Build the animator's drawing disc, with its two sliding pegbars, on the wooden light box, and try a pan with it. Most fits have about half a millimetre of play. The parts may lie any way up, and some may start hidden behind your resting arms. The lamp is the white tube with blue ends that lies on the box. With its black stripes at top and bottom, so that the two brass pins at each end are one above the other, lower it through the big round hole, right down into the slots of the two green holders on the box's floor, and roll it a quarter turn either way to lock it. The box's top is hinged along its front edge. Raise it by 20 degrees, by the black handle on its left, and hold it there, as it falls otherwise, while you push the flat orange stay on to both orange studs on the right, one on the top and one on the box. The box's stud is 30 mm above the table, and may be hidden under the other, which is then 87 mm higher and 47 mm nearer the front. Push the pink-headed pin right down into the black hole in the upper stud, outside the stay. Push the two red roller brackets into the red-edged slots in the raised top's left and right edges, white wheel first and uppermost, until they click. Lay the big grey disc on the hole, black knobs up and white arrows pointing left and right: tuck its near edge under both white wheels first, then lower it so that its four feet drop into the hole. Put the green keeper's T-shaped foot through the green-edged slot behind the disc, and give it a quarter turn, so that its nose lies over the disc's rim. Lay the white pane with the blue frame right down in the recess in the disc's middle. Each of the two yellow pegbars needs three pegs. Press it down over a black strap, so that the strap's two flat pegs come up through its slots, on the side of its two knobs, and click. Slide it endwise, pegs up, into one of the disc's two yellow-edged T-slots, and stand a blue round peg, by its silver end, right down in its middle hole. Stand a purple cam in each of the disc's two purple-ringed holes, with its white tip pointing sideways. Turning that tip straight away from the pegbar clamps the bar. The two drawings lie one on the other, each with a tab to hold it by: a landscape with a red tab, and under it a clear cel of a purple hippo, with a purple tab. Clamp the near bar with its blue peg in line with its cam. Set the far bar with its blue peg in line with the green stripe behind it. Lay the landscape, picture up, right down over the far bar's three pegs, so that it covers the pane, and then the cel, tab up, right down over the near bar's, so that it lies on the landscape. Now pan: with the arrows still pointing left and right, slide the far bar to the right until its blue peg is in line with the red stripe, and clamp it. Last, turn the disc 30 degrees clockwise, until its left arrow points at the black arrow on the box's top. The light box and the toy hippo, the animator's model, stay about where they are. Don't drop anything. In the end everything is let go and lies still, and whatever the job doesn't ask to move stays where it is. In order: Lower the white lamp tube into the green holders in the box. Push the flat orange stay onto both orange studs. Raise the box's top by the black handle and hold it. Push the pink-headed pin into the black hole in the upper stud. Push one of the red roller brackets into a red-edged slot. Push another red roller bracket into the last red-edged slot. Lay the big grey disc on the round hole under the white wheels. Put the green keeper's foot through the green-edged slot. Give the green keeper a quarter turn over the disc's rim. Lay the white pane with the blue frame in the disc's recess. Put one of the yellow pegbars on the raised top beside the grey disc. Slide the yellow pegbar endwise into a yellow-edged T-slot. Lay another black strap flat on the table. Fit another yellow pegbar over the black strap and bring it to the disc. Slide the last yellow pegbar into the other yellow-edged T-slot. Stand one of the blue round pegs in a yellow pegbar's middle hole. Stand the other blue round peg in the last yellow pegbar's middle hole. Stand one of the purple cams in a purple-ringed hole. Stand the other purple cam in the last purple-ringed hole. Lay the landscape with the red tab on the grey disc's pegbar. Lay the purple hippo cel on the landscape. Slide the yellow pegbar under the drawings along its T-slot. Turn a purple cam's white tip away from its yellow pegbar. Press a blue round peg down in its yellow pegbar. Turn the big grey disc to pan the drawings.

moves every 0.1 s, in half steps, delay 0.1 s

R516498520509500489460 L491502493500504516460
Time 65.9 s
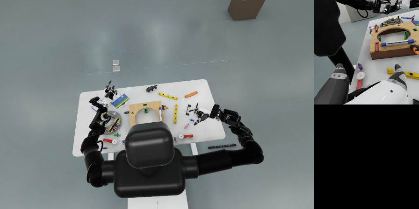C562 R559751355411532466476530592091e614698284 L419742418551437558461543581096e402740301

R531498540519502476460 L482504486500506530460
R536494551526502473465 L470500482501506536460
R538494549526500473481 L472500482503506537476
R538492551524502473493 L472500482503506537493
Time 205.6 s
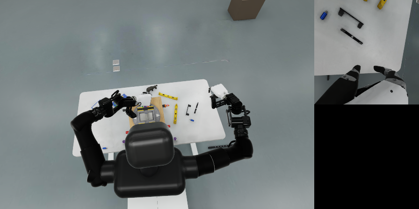C562 R593748399476594525480470594026e611712292 L479753386491583554598516491007e412684317

L500502500499522510497e528484506
L500502502499522510497e533482506
L500502502501524510497
L500502502499520508497
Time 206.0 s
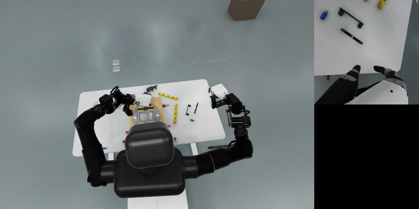C562 R593748399476594525480470594026e611712292 L479753386496584555594522475007e416683318

L500502502499518508497
L500502502499510504497
Le510494501
Le508492499
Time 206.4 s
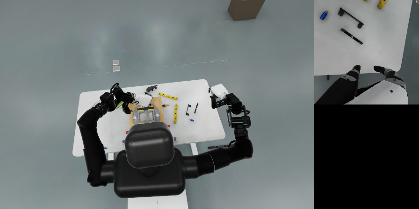C562 R593748399476594525480470594026e611712292 L479753386498584555590525465007e419683319

hold
hold
hold
L500502500500500500524
L500502500500500500524
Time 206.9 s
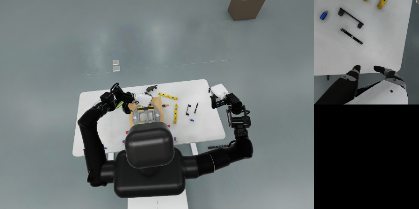C562 R593748399476594525480470594026e611712292 L479753386498584555590525465008e420682319

L500502500500500500514
L500502500500500500505
hold
hold
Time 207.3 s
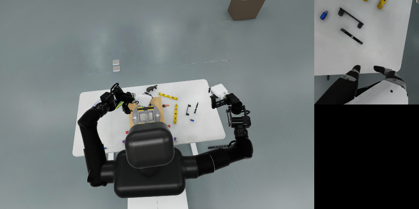C562 R593748399476594525480470594026e611712292 L479753386498584555590525465021e420682319

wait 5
R470498498500494498487 L501492496502498500500
R440496494498488498487 L501484494504496501500
R448498495498490498494 L499484496
R448498497498490498500 L497486496504496501500
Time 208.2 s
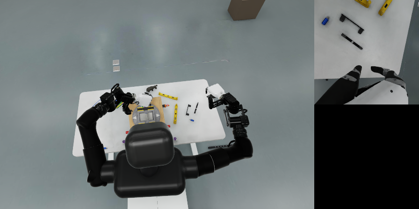C562 R586747398476594523476471593017e611713293 L479752385497583556591526467021e419681318

R436498496498486498500 L497484496504496501500
R424494494500484498500 L499482494504496501500e502472488
R452494498500490498500 L498488498e507476491
R452496498498490498500 L488486496502492498500
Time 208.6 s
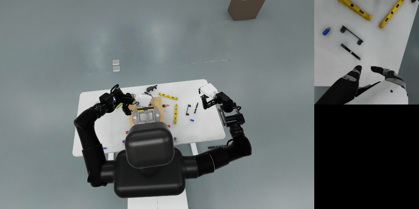C562 R575747397476595520468473591017e610713295 L479749385495581558592527470022e418677316

R438496496498488498500 L481484493503486494500
R422492494498484500500 L472478494503482492500
R452494498500490500500 L480486495503490494500
R450494498500490498500 L472494498499488492506
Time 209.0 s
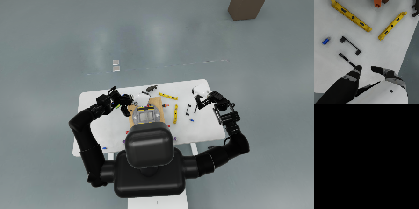C562 R563746395475596516460475588017e608714298 L475746384493581559595524479022e415674313

R438496496498488498500 L460500499495482489506
R422492494500484498500 L452500500494478487505
R450492498500490498500 L470500500497486492500
R448494497500490500500 L468502500497486492500
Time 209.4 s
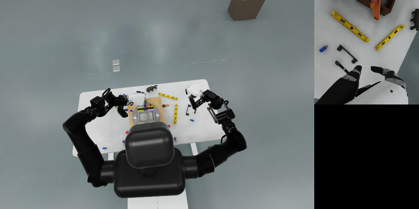C562 R552746394476596513453476585017e606715303 L469746384492582556598517489024e409674310

R438494498498488498500 L460502499496482487500
R422494494498484498500 L450502500494480485500
R448490497500490500500 L468502498497488492500
R448492497500490500500 L468502498497486492500
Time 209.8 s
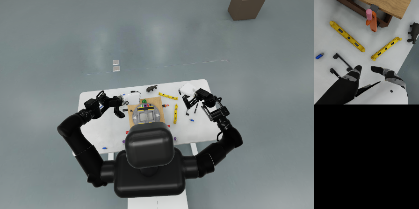C562 R541745393477597510446478581017e602716308 L461746384492584553600509500025e403675307

R438494496498488498500 L462502499495482489500
R422492494498484498500 L450502500494478487500
R450492498500490500500 L470502498497486492500
R450492498500490500500 L468502500497486492500
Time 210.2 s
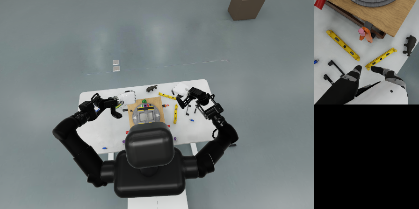C562 R529744392477597507439480577017e597717314 L454746384492586550599502512025e398676304

R438496496498488498500 L460502499496484487500
R420492494498484498500 L450502500496478485500
R448492495500490500500 L470502498497486492500
R448492495500490500500 L470502498495488491500
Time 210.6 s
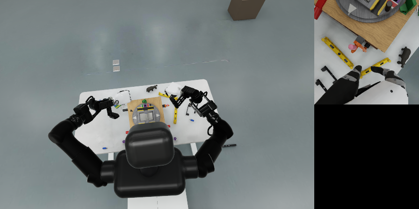C562 R518744391478598504433482572017e592717319 L447747384493588547597495523025e394677301

R438496496498488498500 L462500499496482487500e472518480
R422492494498484498500 L449500502496478487500e469520476
R448492495500490500500 L470502498497488492500
R448492495500490500500 L470502498497488492500
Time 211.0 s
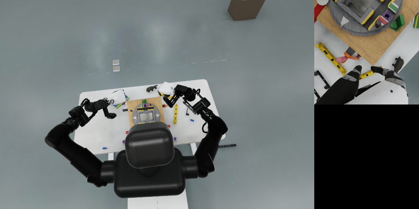C562 R507743390479598502427484567017e585716325 L440747385494590544593489534025e390680297

R436494496498488498500 L462500499496482487500
R420492492498484498500 L452500500496478485500
R448492493500488498500 L470502498497486492500
R448492493500490498500 L470502498495486491500
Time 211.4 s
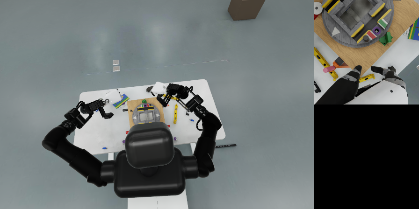C562 R495743389481598499422486561017e576714329 L433747385497591541588483545025e387681294

R436494496498488498500 L462502499496482487500
R420492492498484498500e443470523 L450502500496480487500
R448492495500490500500e464474513 L466502500497486492500
R450486496500490500500 L466502500497486492500
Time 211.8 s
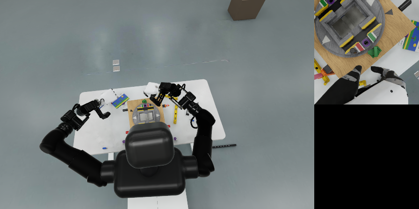C562 R484742388483598496417488555017e568710333 L426747385499592538581478555025e385682291

R446494497500488498500 L462500499495484489500
R438492494500488500500 L460500501495482489500
R448494493500490500500 L468502500497486492500
R471496494 L480502499499492496500
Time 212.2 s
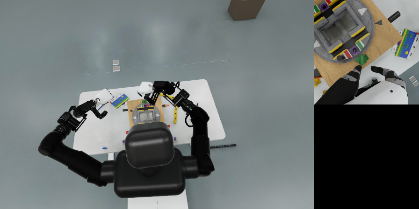C562 R474741387484599494413489549017e560707335 L419747385502593536573474563025e383683289

R491506495 L480500499499492496500
R502514498e506492501 L476500501499490494500
R504518499e508492499 L474500501499488494500e489512489
R505504505 L480500499497490494500
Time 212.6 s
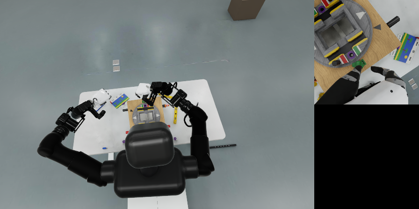C562 R472743386484599494412489547017e558706335 L415748385503594535568473568025e382684288

R504506501 L484500500499494494500
R504510499 L486500500499494496500
R504510499 L486498500499494496500
R504510499 L486498500499494496500
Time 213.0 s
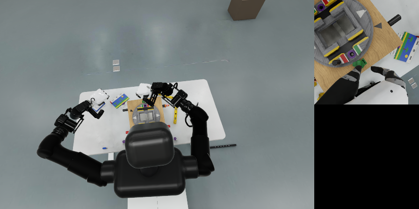C562 R473744386484599494412489547017e559706335 L412748385504594534564472572025e381685287

R504510501 L486498500499494496500
R504508501 L492498499
R502504500e502490500 L496498499
Re502488500
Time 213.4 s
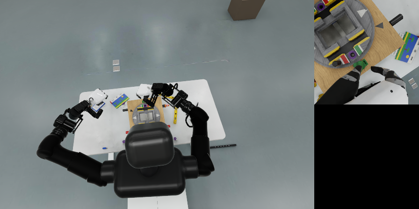C562 R473746386484599494412489547017e560706335 L410748385505594533561471574025e381686286

R501494504
R500496502
hold
hold
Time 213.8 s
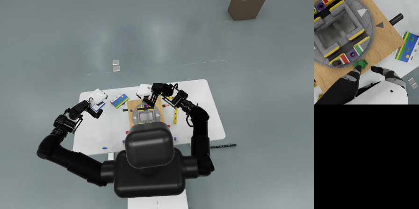C562 R473746386484599494412488547017e560705335 L410748385505594533561471574025e381686286

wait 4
R502504500
R504508501
R506512499
R506512499498502500500
R506514499
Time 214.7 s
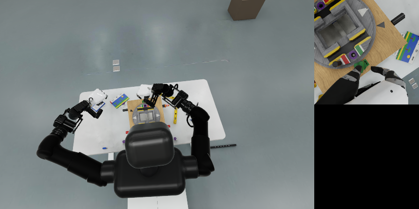C562 R474747386484599494413489547017e561706335 L410748385505594533561471574025e381686286

R504512499
R504512499
R506512499
R506514499500502500500
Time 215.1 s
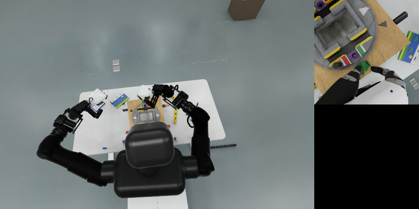C562 R474749386484598494413489548017e561707334 L410748385505594533561471574025e381686286

R508516499
R500500500500500500500
hold
hold
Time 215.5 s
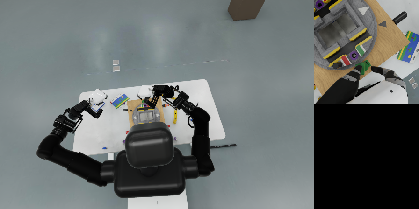C562 R474749386483598495413487548017e562707334 L410748385505594533561471574025e381686286

hold
R498496500
R496490501
R494484501
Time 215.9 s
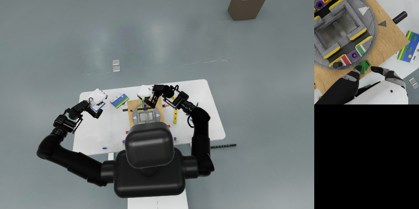C562 R474748386483598494413488548017e562707334 L410748385505594533561471574025e381686286

R492482501
R492488499
R496494499
hold
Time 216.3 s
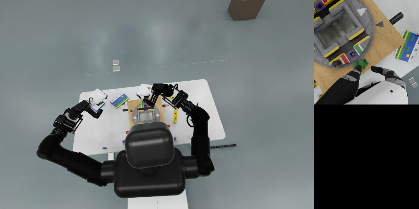C562 R474746386484598495413488548017e561706335 L410748385505594533561471574025e381686286

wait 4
R500502498
R502508498
R504512499
R506514501
R508514501
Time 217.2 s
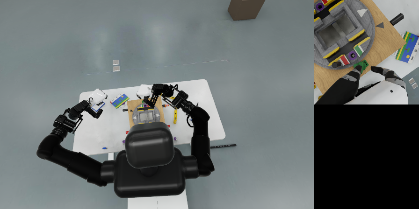C562 R473747386483598494413488548017e561706334 L410748385505594533561471574025e381686286

R508514501
R508514501
R508514501
R508514501498502498500
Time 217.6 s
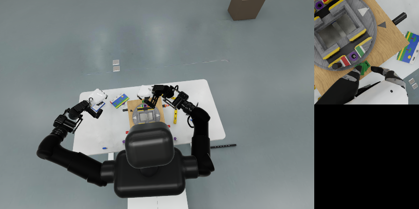C562 R474749386483598494413487547017e562707334 L410748385505594533561471574025e381686286

R500500500500500500500
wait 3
R498496502
R496488501
R494484501
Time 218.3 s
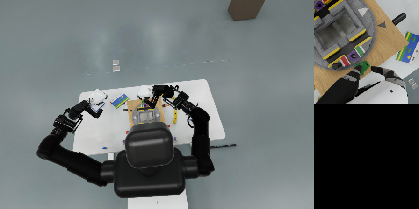C562 R474748386482598494413487547017e562707334 L410748385505594533561471574025e381686286

R494482501
R496490501
R498496502
R498498500
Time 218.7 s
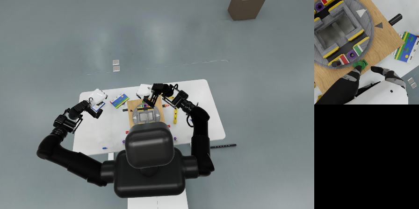C562 R473746386483598495413487547017e561706335 L410748385505594533561471574025e381686286

hold
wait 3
R504506497
R509512495498502500500
R512514498
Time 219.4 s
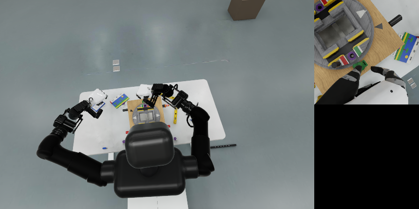C562 R473746386483598494413487547017e561706335 L410748385505594533561471574025e381686286

R510508501
R508506501
R508508499500502498500
R510510497
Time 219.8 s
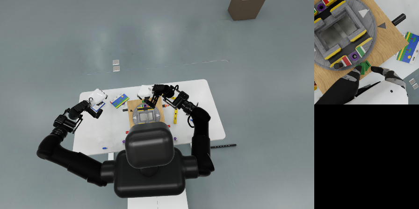C562 R474748385483598494413488548016e562707334 L410748385505594533561471574025e381686286

R510510497
R510510499
R506506501
R504502502
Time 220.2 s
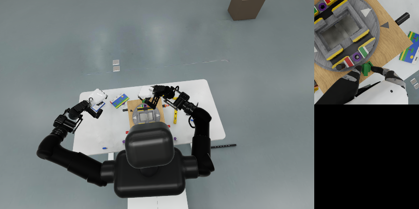C562 R476749384483598494413488549016e563708334 L410748385505594533561471574025e381686286

R504502502
R504502502
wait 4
R500504502
R499508504
R498510502
R496510499
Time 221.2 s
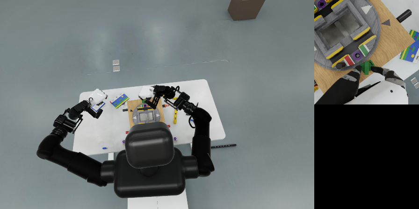C562 R476750385483598494414488549016e564708334 L410748385505594533561471574025e381686286

R498512502500502500500
R498510504
R498506500
hold
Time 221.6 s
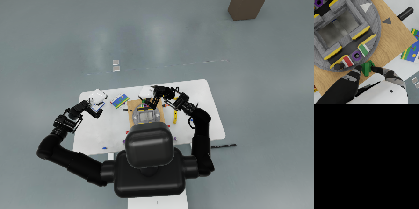C562 R476752386483598494414488550016e563709334 L410748385505594533561471574025e381686286

hold
hold
R498500500500500500485
R498500500500500500485
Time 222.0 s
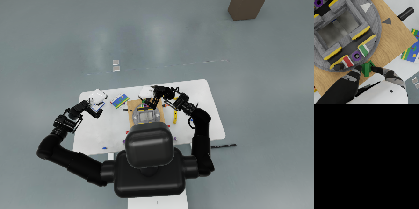C562 R476752386483598494414488550012e563709334 L410748385505594533561471574025e381686286

hold
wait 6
R498500500500508502496
R498500500499516506496
R500500498499518508496
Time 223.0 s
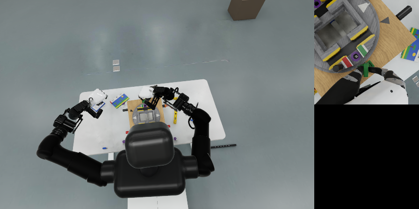C562 R476752386482598495416488553007e564710334 L410748385505594533561471574025e381686286

R502500498497518508496
R502502498497518508496
R502502498499518508496
R502502498499518506496
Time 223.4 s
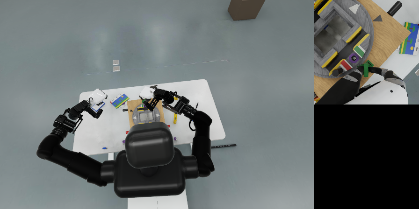C562 R475752386476597497425484564007e566715332 L410748385505594533561471574025e381686286

R502502498497518506496
R500502500497518508496
R500502500499518508496
R500502498499520506496
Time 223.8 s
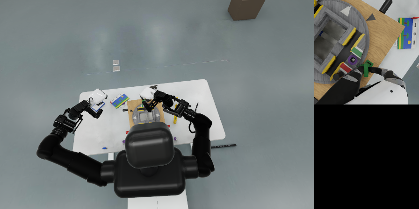C562 R475752387471596500436481574007e566720331 L410748385505594533561471574026e381686286

R500502498497520506496
R500502498497518508496
R500500498499518508496
R500502500499518508496
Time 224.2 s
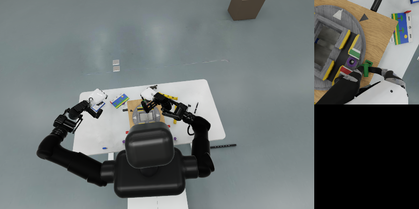C562 R475752387467594503448479583007e565725329 L410748385505594533561471574026e381686286

R500502500499520508496
R500500498499520508496
R498500498499518506496
R498502500497516506496
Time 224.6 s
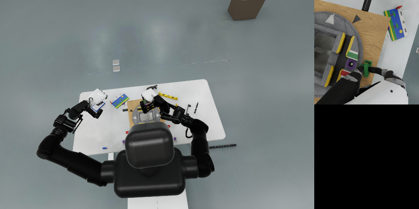C562 R475752388463593508461477589007e562731327 L410748385505594533561471574026e381686286

R500502500497514506496
R500500498499512506496
R498502498499512506496
R496504498497510506496
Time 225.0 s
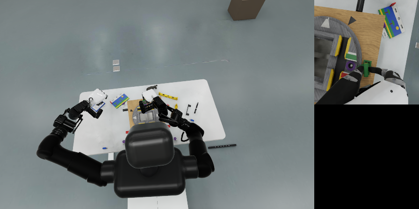C562 R476751388461591511471477593007e557738323 L410748385505594533561471574026e381686286

R495504495498508504496
R495502495500506502496
R495502495499504504496
R497500496499504504496
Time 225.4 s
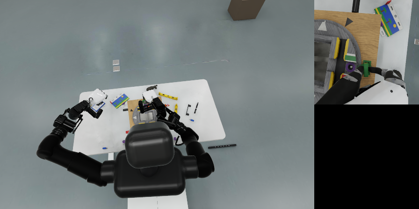C562 R476752388460591513477476594007e550744319 L410748385505594533561471574026e381686286

R498500498500500502496
hold
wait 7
R498500498500498500524
R498500498500498500524
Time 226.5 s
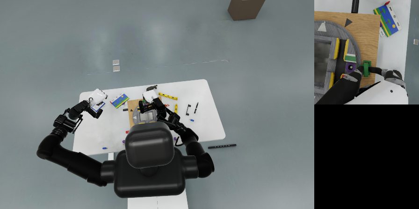C562 R476752388459590513478476595008e550745318 L410748385505594533561471574026e381686286

R500500500500500500514
R505500505500502498505
R504500502
hold
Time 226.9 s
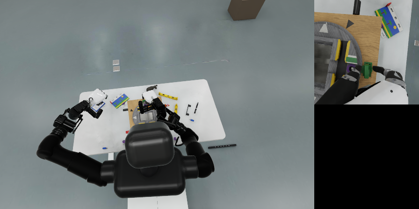C562 R475752388459590512477476594022e550745318 L410748385505594533561471574026e381686286

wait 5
R501484494
R503472490502496502500
R499478492
R499494496
